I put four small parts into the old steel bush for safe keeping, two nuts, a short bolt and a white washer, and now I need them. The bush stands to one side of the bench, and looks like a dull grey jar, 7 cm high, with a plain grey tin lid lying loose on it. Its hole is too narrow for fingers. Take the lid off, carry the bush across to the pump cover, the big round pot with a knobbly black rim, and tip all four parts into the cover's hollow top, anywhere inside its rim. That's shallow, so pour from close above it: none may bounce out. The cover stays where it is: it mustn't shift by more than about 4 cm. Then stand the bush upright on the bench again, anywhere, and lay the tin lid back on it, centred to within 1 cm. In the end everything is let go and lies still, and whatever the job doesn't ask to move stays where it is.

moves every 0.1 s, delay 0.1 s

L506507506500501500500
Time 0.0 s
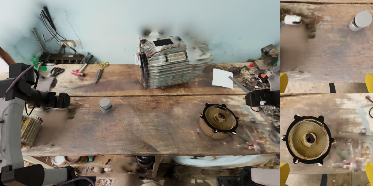C551 R627633344499589546600503498094 L404632344500588547600499502094

L512515512499502500500
L526531525499505500500
L535543535498506501500
L542554540496507501500
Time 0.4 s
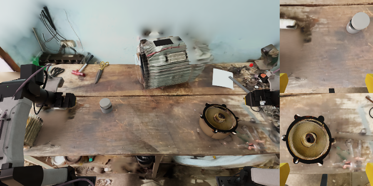C551 R627633344499589546600503498094 L412640352503588548600499495094

L542557541495506501500
L542557541495505501500
L542556541496505501500
L542555540496506502500
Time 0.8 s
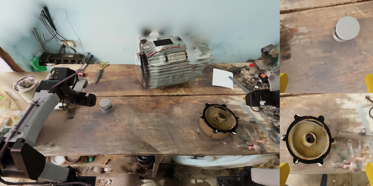C551 R627633344499589546600503498094 L427659367508590544599499485094

L541554539496506502500
L531542530497505502500
L522529523498503501500
L511507516
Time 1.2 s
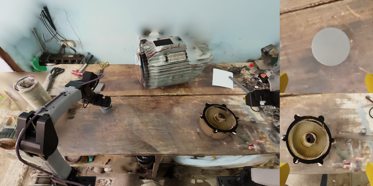C551 R627633344499589546600503498094 L438678376509593536598499478094

L506495513504501500500
L504489512505500500500
L504488511505500500500
L503489511505500499500
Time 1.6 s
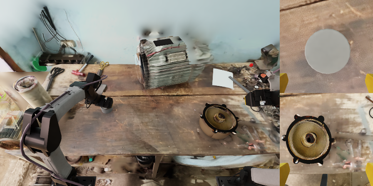C551 R627633344499589546600503498094 L439679377509593536598499478094

L503489510504500499500
L502492508503500500500
L502496504
hold
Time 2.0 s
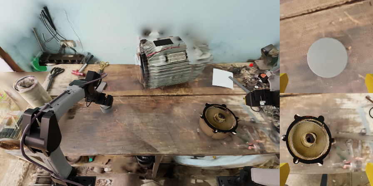C551 R627633344499589546600503498094 L440676380509591539598500478094

hold
hold
hold
hold
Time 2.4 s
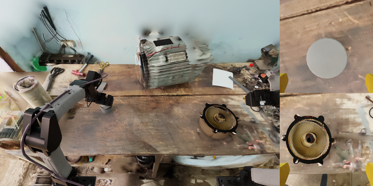C551 R627633344499589546600503498094 L440677380509592539598500478094

L500505502
L501510505
L502520508
L502528510
L501528506
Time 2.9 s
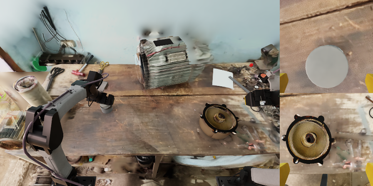C551 R627633344499589546600503498094 L441679383509591541598500478094

L500526501497500500500
L499518496497500500500
L498514493497500501500
L498512491496500501500
